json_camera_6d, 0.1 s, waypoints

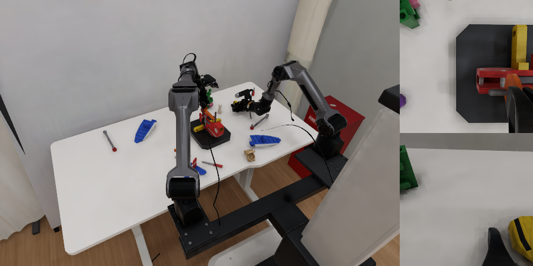R 208 -164 1396, -48 -18 86, 84 -36 39, 37. L 18 -131 1155, 28 59 76, 50 58 -64, 4. Camera 840, 0 -73 -68
{"right": {"position": [0.208, -0.164, 1.396], "rotation": [-0.241, -0.914, -0.326, 0.845, -0.363, 0.393], "gripper": 0.037}, "left": {"position": [0.018, -0.131, 1.155], "rotation": [0.818, -0.559, 0.134, 0.504, 0.584, -0.636], "gripper": 0.004}}

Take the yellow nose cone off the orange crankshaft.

{"right": {"position": [0.206, -0.174, 1.392], "rotation": [-0.228, -0.911, -0.343, 0.847, -0.359, 0.392], "gripper": 0.038}, "left": {"position": [0.019, -0.131, 1.156], "rotation": [0.817, -0.561, 0.131, 0.502, 0.582, -0.639], "gripper": 0.000}}
